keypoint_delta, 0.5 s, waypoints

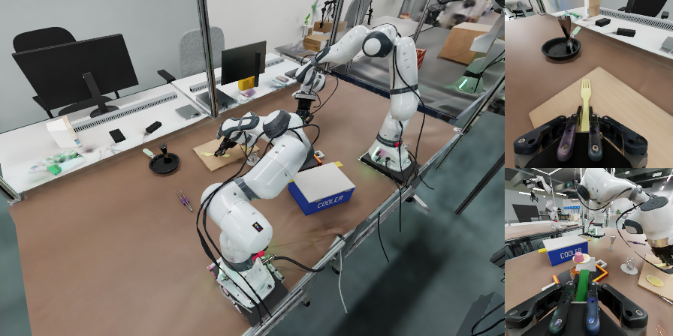R 280 815 1182, -22 37 -90, -97 0 24, 20. L -201 936 1081, -64 76 8, 12 -1 99, 15. Camera 964, 0 70 72, 100 0 0

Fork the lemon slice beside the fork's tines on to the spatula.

R500500500480500505520500495 L505461498499502484502501513
